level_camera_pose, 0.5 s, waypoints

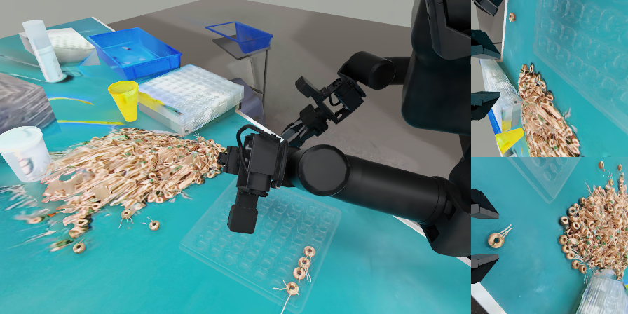R 158 536 747, -70 71 -6, -8 0 100, 45. L -1 444 539, -22 60 77, -96 -27 -6, 43. Camera 590, 0 63 78, 100 0 0
R540634437430571494492500600045 L500611385478560577404473494043

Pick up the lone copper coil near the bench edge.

R539636436430571494491500600044 L500612385479559578403477491042
